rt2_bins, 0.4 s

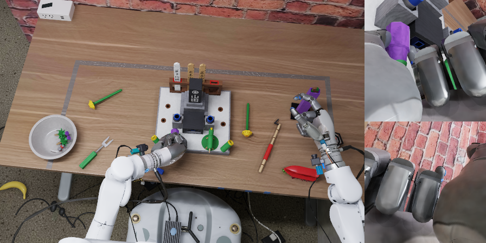R 504 -296 317, 36 90 24, -90 28 33, 40, tips -27 -139 241, -24 -187 241, -2 -142 143, 18 -144 136, 36 -150 126. L 459 64 79, 93 2 -36, 1 -100 -4, 26, tips -45 146 231, -45 180 232, -14 143 136, 7 145 130, 26 151 122. Camera -9 -10 1352, 38 4 -92, 10 -100 0

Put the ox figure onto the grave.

0 128 128 128 128 128 128 142 128 128 128 128 128 128 128 128 128 128 128 128 128 128 128 128 129 120 128 128 128 208 128 128 128 128 128 128 128 128 128 128 128 128 128 128 128
